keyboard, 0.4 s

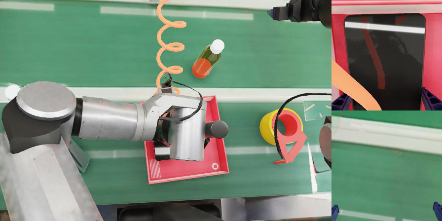R 403 586 415, -11 81 57, 98 -1 20, 103. L 116 804 128, -2 98 18, 99 0 14, 78. Camera 833, 14 96 23, 99 -14 0

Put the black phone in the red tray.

L> f10 x23
